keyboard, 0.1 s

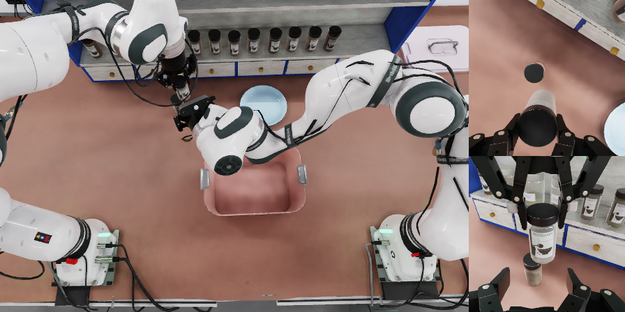R -153 859 497, -40 50 77, 89 -1 46, 72. L -180 817 556, 0 100 0, 84 0 54, 46. Camera 1045, -1 94 35, 100 1 0

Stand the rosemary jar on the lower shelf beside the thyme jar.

L> x40
